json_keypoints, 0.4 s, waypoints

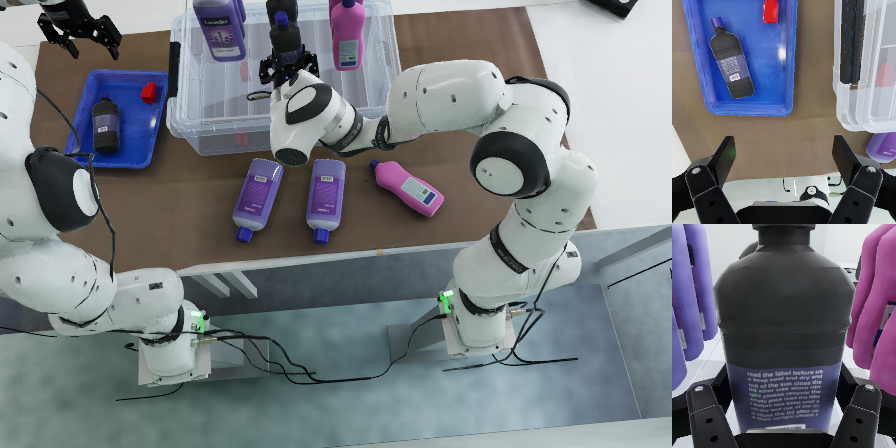R 586 31 259, 98 -1 -18, 0 -100 5, 72. L 543 460 332, -5 4 -100, -12 -99 -3, 87. Camera -195 -29 1110, 35 -2 -94, -9 -100 -1
{"right": {"points": [468.5, 32.5, 281.5, 586.6, 76.9, 257.0, 586.3, -14.7, 261.7]}, "left": {"points": [549.4, 455.8, 451.5, 536.1, 406.8, 330.2, 549.4, 513.2, 333.2]}}

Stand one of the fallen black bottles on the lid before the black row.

{"right": {"points": [483.4, 41.5, 293.4, 602.5, 66.3, 277.1, 602.2, 15.3, 277.6]}, "left": {"points": [549.3, 455.7, 451.5, 536.1, 406.7, 330.2, 549.4, 513.2, 333.3]}}
